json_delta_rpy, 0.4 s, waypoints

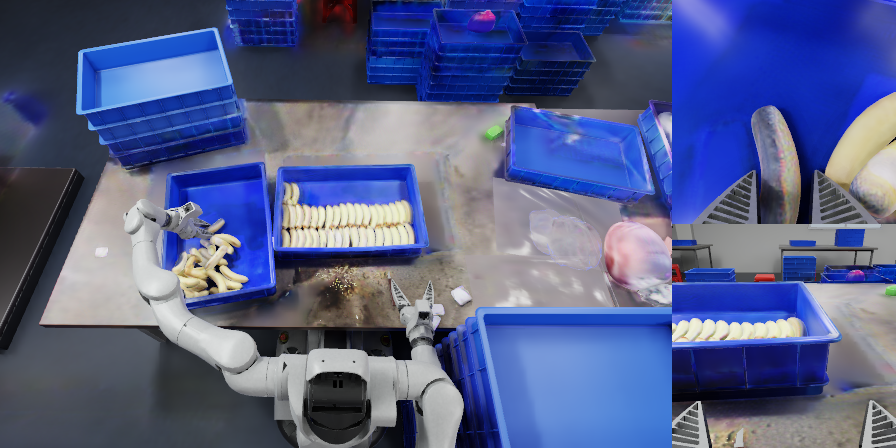R 357 -260 122, 94 -1 -35, -1 -100 1, 119. L 597 519 37, 33 -34 -88, -82 -56 -9, 40. Camera -123 16 1330, 51 -1 -86, 2 -100 2

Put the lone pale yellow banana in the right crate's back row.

{"left": {"position": {"x": 6.3, "y": -0.8, "z": 4.7}, "rotation": {"roll": -0.1, "pitch": -1.0, "yaw": -0.3}, "grip": 0.09}}
